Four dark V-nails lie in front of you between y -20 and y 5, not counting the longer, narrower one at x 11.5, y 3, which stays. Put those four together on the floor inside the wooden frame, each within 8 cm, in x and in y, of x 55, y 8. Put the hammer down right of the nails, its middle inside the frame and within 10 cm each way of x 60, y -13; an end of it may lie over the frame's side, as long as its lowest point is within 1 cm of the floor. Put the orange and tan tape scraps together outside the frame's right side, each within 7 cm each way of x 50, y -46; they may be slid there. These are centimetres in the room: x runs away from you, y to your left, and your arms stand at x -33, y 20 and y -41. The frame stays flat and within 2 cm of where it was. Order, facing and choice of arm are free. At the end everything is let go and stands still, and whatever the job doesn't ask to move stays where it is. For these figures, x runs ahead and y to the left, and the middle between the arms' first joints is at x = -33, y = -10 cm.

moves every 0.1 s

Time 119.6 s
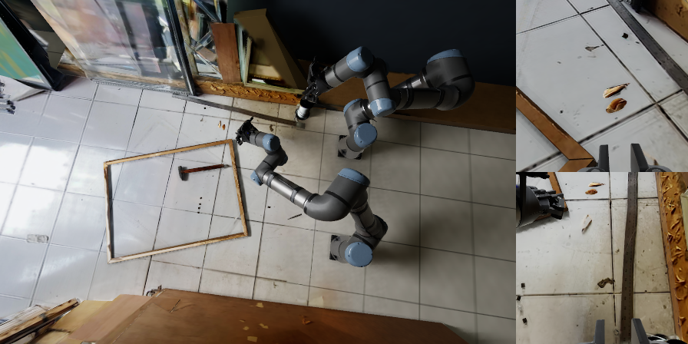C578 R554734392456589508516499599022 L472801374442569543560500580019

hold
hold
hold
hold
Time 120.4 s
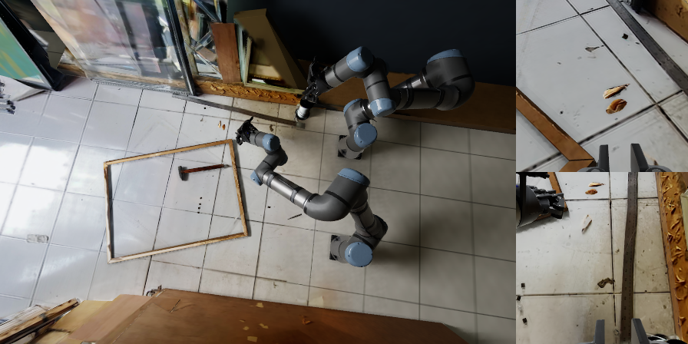C578 R554734392456589508516499599022 L472801374442569543560500580019

done
